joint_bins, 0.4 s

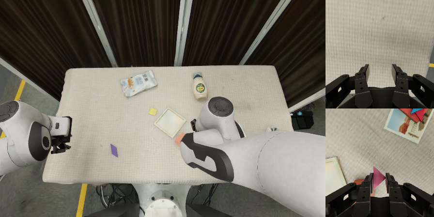R joints 6 2 6 -156 -1 158 19, 391 -169 82, 0 0 -100, -78 -62 0, 22. L joints 12 -5 11 -158 2 153 59, 361 400 111, 0 0 -100, -99 -11 0, 42. Camera 183 -17 866, 40 2 -92, 1 -100 -1

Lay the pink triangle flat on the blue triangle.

113 131 113 129 129 131 97 0 128 128 128 128 128 128 128 126
